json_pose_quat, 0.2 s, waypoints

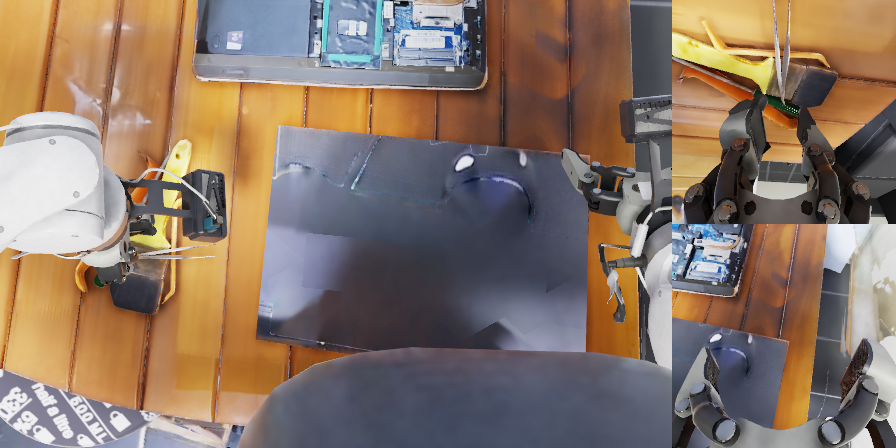R 463 -240 150, 82 12 -56, 16 -99 3, 121. L 343 272 69, 0 0 -100, -99 -15 0, 26. Camera 171 37 953, 23 1 -97, 6 -100 0
{"right": {"position": [0.463, -0.240, 0.150], "rotation": [0.027, -0.879, -0.078, -0.470], "gripper": 0.121}, "left": {"position": [0.343, 0.272, 0.069], "rotation": [0.001, -0.759, 0.651, -0.001], "gripper": 0.026}}

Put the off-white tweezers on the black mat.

{"left": {"position": [0.342, 0.275, 0.069], "rotation": [0.002, -0.761, 0.649, -0.001]}}
